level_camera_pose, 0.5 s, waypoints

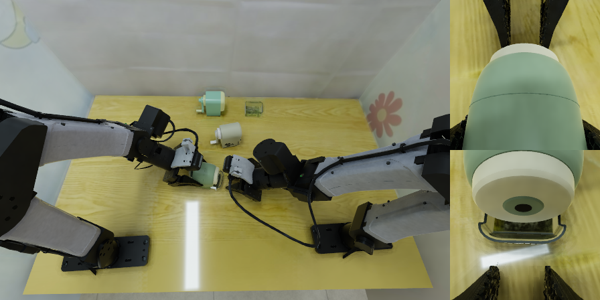R 34 594 204, -71 69 13, 19 1 98, 33. L -52 566 220, 80 58 -15, -18 -1 -98, 62. Camera 609, 2 89 46, 100 -3 0
R508648301429569513519501598033 L487641305580558485482499402062

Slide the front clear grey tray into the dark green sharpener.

R502648302429569513518501598033 L487641305580558485482499402055
